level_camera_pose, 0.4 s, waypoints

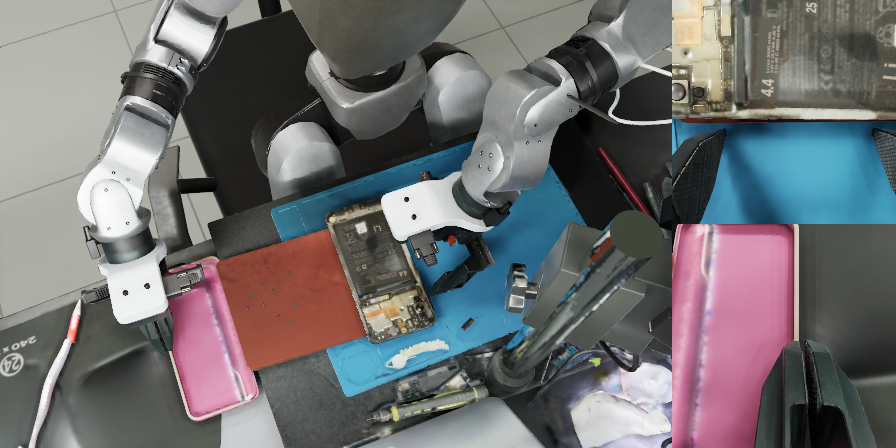R -177 766 261, 22 74 -63, -94 -1 -34, 2. L 89 754 358, -39 91 -12, -32 -1 95, 82. Camera 766, 0 89 46, 100 0 0
R456691315522574437406499466002 L522688340461591488468499595082

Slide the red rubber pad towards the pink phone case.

R456691315523575438406500466000 L519688339461591488468498595082
